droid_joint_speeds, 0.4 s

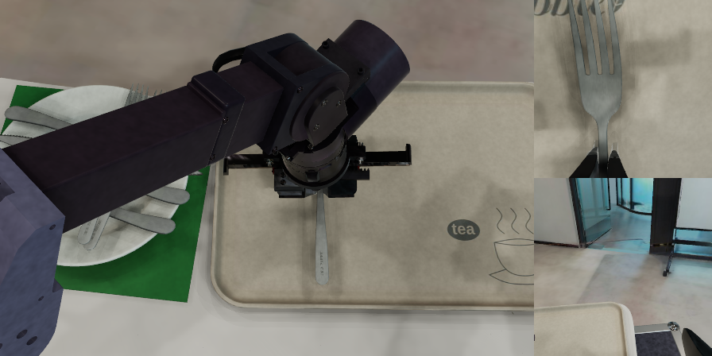R joints -2 2 0 0 3 2, 247 -319 228, 99 -8 -8, -9 -100 -4, 88. L joints -44 146 120 -49 -5 -42, 389 -73 36, 19 -12 -97, -3 -99 12, 7. Camera 73 -23 678, 45 0 -89, 1 -100 0

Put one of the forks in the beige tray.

[0.00, 0.00, 0.00, 0.00, 0.00, 0.00, 0.00, 0.00, -0.01, -0.01, 0.00, 0.00, 0.00, 1.00]
